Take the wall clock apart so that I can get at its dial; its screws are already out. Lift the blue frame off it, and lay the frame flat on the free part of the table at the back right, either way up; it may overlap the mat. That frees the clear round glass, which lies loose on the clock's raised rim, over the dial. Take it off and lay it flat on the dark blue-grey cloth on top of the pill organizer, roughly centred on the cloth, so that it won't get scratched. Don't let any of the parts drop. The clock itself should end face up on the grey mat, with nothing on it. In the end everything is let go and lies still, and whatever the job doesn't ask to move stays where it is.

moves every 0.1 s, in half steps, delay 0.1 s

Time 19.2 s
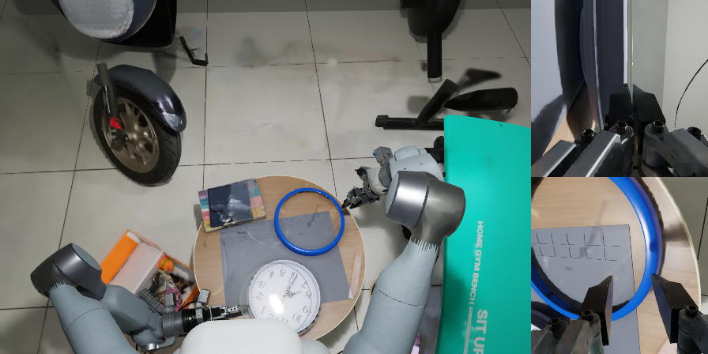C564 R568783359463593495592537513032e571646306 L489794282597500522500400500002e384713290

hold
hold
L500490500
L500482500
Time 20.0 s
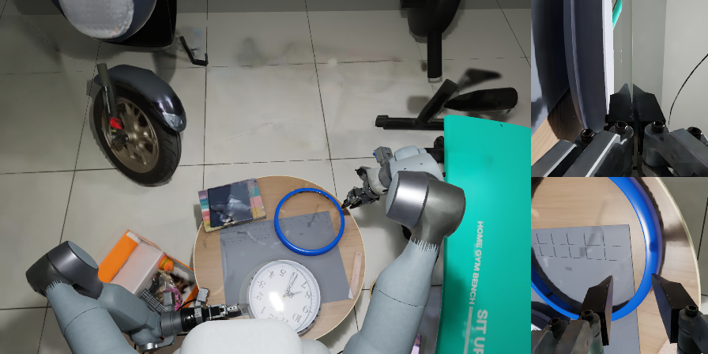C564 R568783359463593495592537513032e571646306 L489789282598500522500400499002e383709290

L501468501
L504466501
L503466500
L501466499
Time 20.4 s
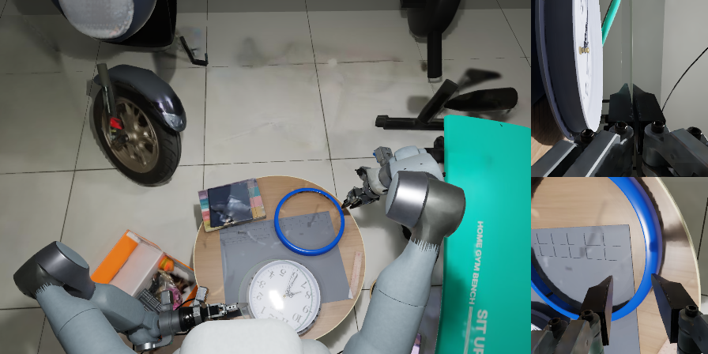C564 R568783359463593495592537513032e571646306 L489783283597500523500400499002e380704288

L501466499
L501468499
L501466499
L501466499
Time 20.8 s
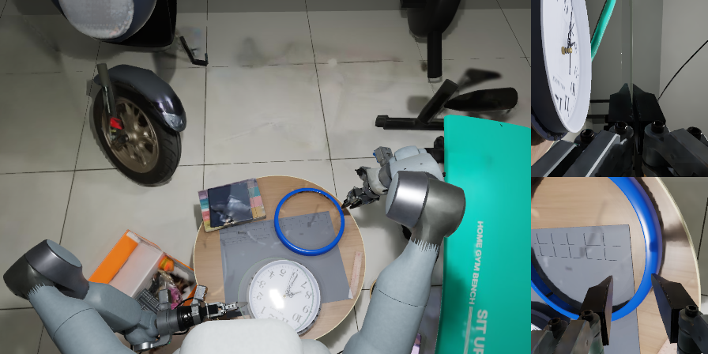C564 R568783359463593495592537513032e571646306 L489778283597500523500400499002e378698287

L501466499
L501466499e482472481
L501466499e481470480
L501466501
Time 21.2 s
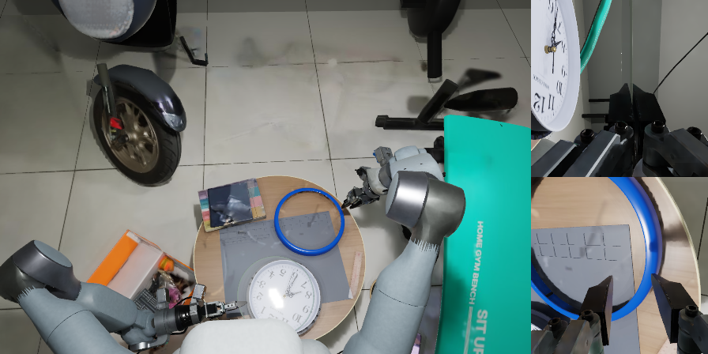C564 R568783359463593495592537513032e571646306 L489772283597500523500400500002e376694285

L503478500
L501490499
hold
hold
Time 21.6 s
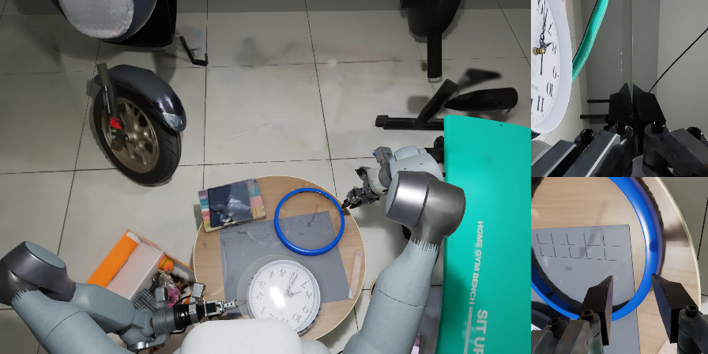C564 R568783359463593495592537513032e571646306 L489769283597500522500400499002e375691284

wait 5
L497508508e500500500
L485526536499498504498e501506501
L469552577500494506498e501510501
L452568618501490507498e503518503
L438572652501484507498e504524504
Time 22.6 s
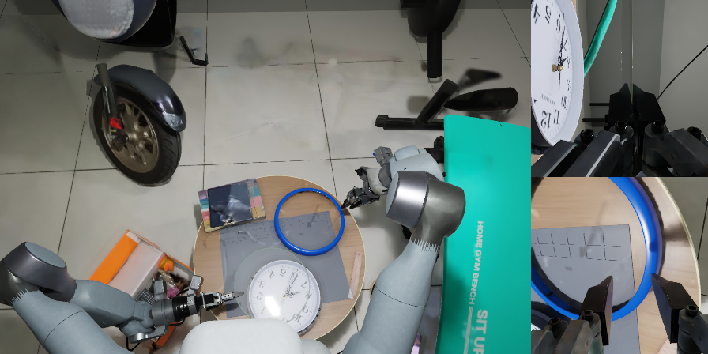C564 R568783359463593495592537513032e571646306 L484777295597503526502400502002e375693284

L424564675503480506498e503526503
L416548689504478501498e504528501
L409528691506476500498e504528501
L407508681507476499498e504524501
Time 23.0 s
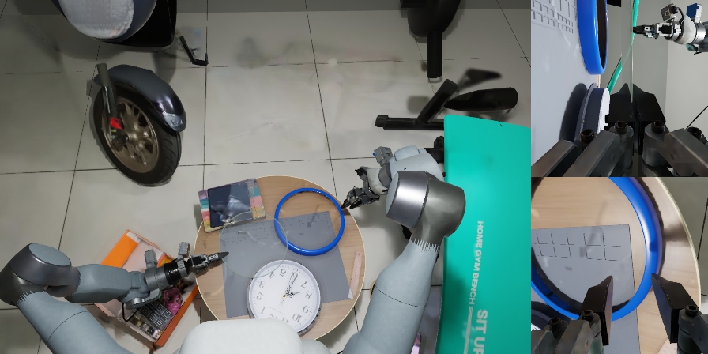C564 R568783359463593495592537513032e571646306 L468787331592504540503400503002e376698285

L413492655507478496498e503522500
L428486622506482494498e503518500
L453490575503488497498e503512500
L480496534e501504501
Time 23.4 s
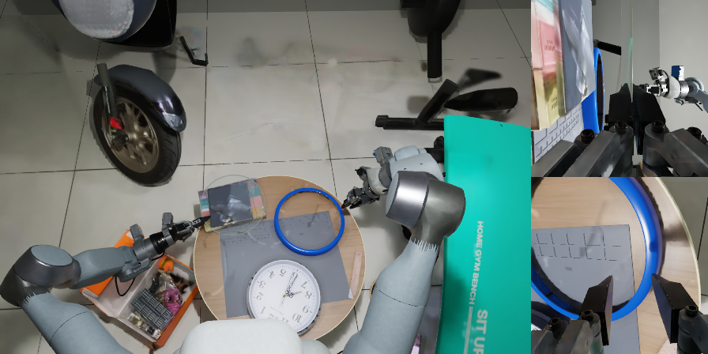C564 R568783359463593495592537513032e571646306 L455785353586500550500400501002e376701285

L496498510
L500500506
L500500506
L499500504
L499500504
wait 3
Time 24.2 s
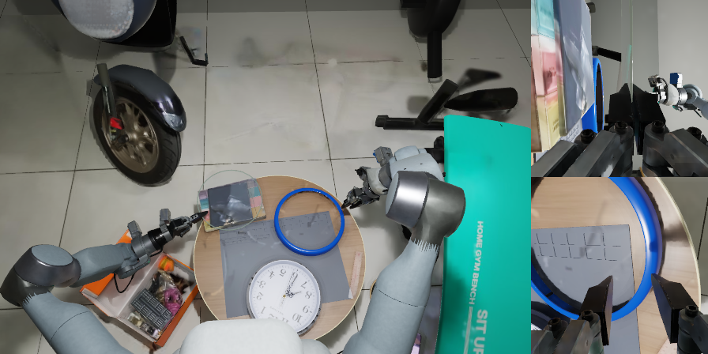C564 R568783359463593495592537513032e571646306 L454785356586500551500400500002e376702285

L500508500
L500516500
L500518500
L500514500e492524483
L500512500e489524480
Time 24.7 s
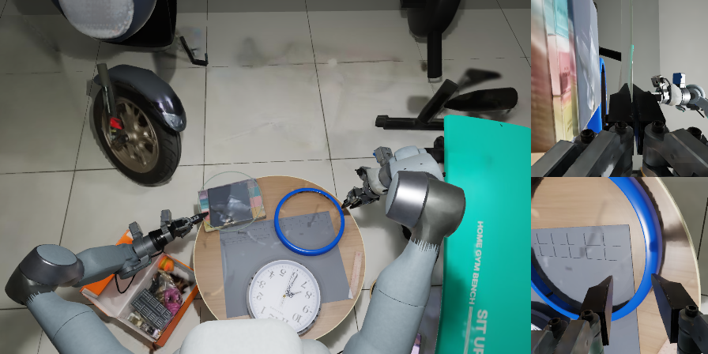C564 R568783359463593495592537513032e571646306 L454788355586500551500400501002e377704285

L497512503
L499512501
L500512500
L500508500
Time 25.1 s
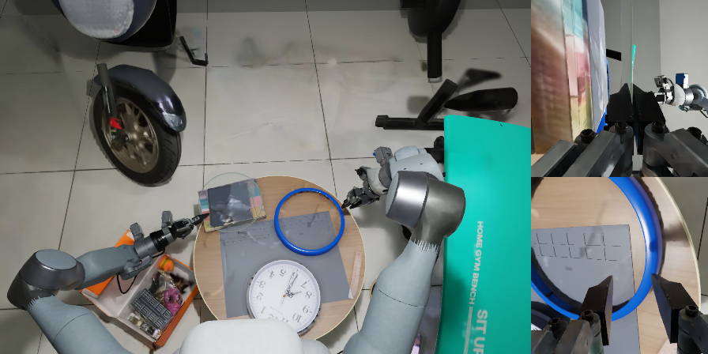C564 R568783359463593495592537513032e571646306 L454791356586500552500400500002e376708283

L500508500
L500506500e497512491
L500506500e497512491
L497508500
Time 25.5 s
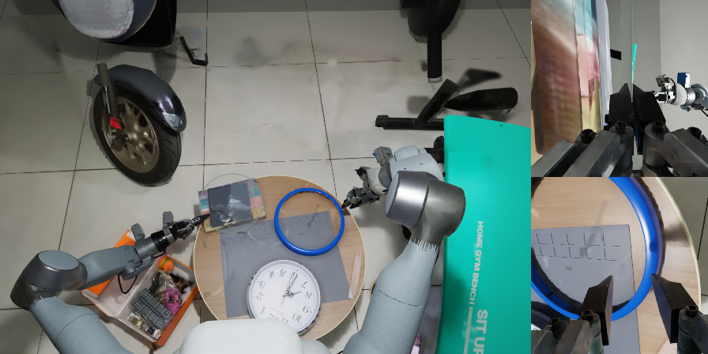C564 R568783359463593495592537513032e571646306 L454793356586500551500400500002e377710283

L497510500
L500508500
L500506500
L499506499
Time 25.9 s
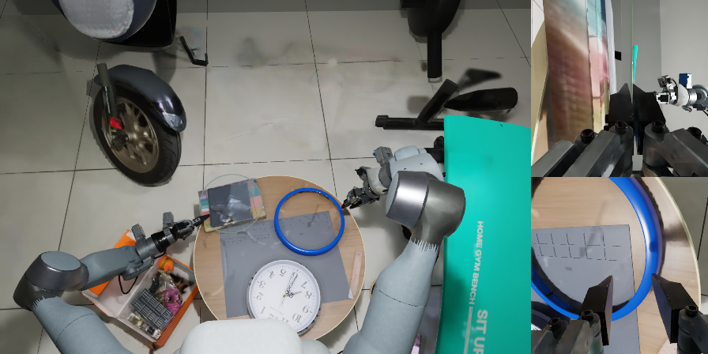C564 R568783359463593495592537513032e571646306 L454794356586500552500400500002e377711283

L497508497
L499508499
L500510497
L500506497
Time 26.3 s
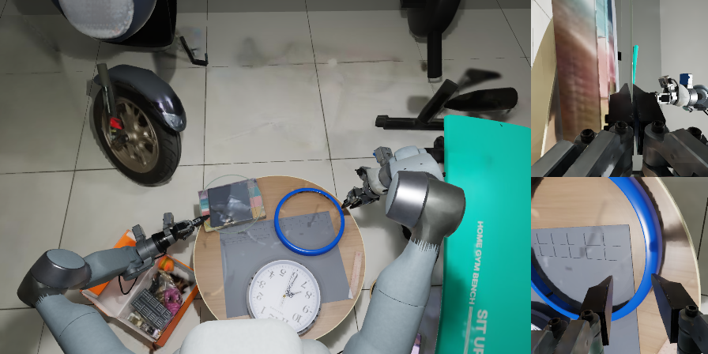C564 R568783359463593495592537513032e571646306 L454795356586500552500400500002e379712285

hold
hold
hold
L497496497501500501514
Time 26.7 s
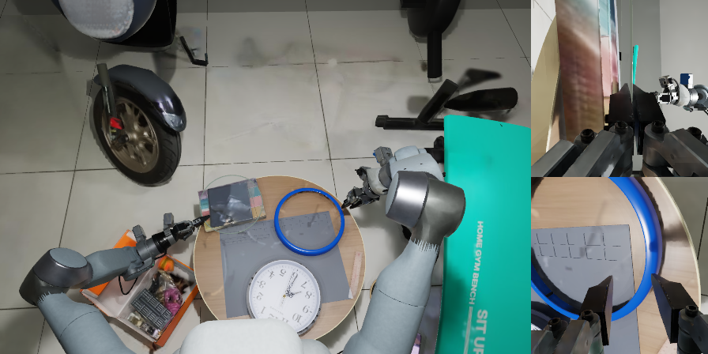C564 R568783359463593495592537513032e571646306 L454796356586500552500400500002e379711286

L497492497501500501508
L499492499491500514512
L500498497482500528506e461428474
L503490497480502531509e458418468
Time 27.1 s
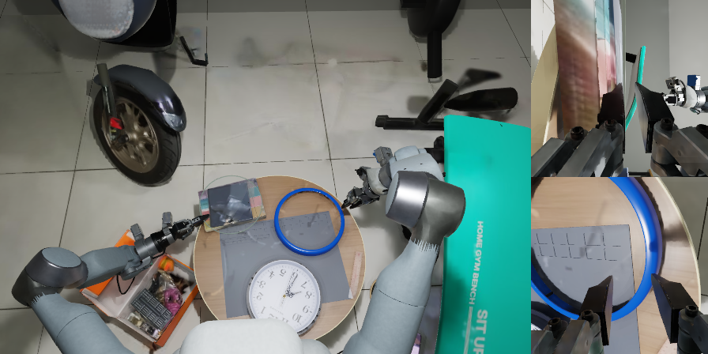C564 R568783359463593495592537513032e571646306 L453796356585512552511401506014e376704284

L507486496481502529506
L504486496482502531500
L500490492481500529500
L495492489485500522500e474462458
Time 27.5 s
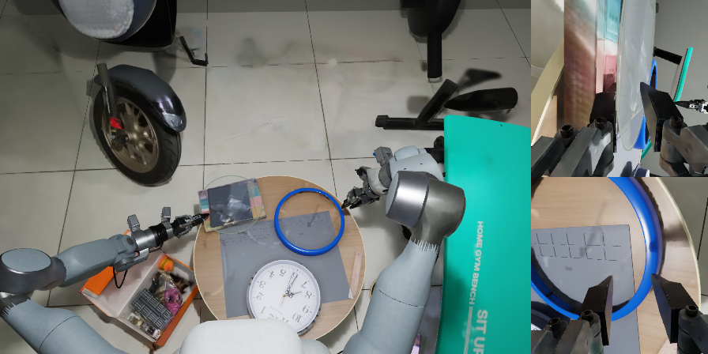C564 R568783359463593495592537513032e571646306 L452796356579539548534408520019e370691278

L492492486488502517500e474482456
L483494488494500508500
L483490488
L485500487
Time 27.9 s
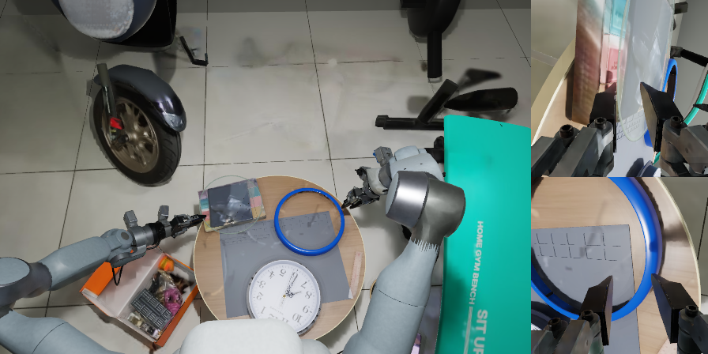C564 R568783359463593495592537513032e571646306 L449795353576547546541412524019e366687271

L483500486e484512469
L482496484e481512463
L473496484
L487498490
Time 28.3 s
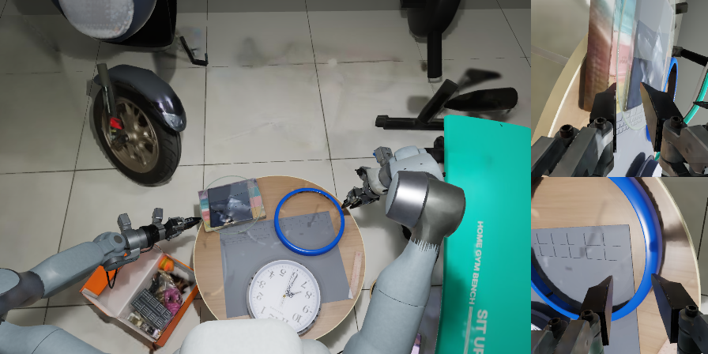C564 R568783359463593495592537513032e571646306 L445795351576547545541412524019e364688266

L489490491501500496500
L489482488503500494500
L480480488503500494500
L485478487504500493500e487506466
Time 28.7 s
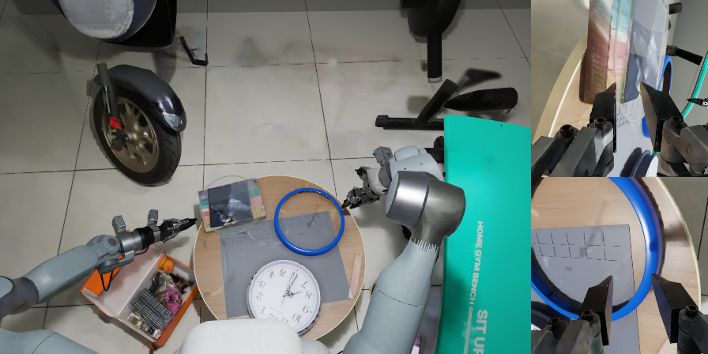C564 R568783359463593495592537513032e571646306 L442791349577544546537410522019e362688262

L483478488504500493500e487508466
L487476490503500494500
L492474494503500494500
L493470496503500494500
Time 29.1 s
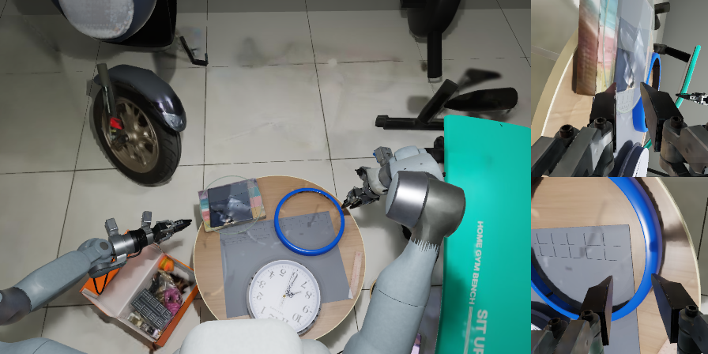C564 R568783359463593495592537513032e571646306 L439787347579540547534408520019e360688256

L493470493503500494500
L493470493503500494500
L493470493503500494500
L496478496
